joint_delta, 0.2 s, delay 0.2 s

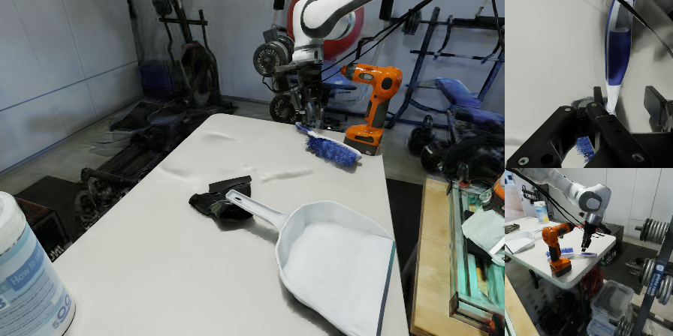R joints -38 24 27 -103 -1 107 -154, 548 -100 65, -27 21 -94, -61 -79 0, 45. Camera 303 751 437, 39 -73 -55, -87 -49 4

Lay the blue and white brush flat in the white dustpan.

R483520522472482541511501
